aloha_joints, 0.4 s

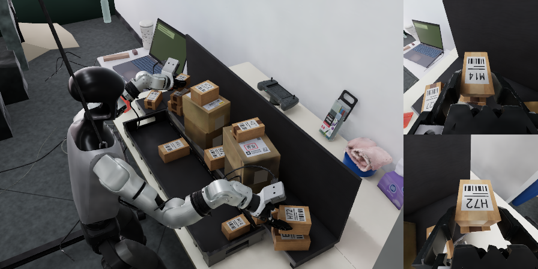R joints -47 -41 -23 15 34 62 -23, 395 -387 143, 74 -47 -47, -53 -85 1, 60. L joints -52 53 0 16 -67 53 44, 413 348 176, 77 45 -45, 50 -87 -1, 44. Camera -117 -874 994, 35 69 -64, 89 -46 -1
[-0.916, 0.931, 0.007, 0.282, -1.167, 0.917, 0.773, 0.53, -0.825, -0.714, -0.400, 0.257, 0.598, 1.086, -0.404, 0.74]

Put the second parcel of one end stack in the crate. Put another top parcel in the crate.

[-0.714, 0.882, 0.173, -0.086, -1.396, 1.017, 1.089, 0.41, -0.515, -0.736, -0.542, -0.182, 0.783, 1.275, -0.308, 0.60]
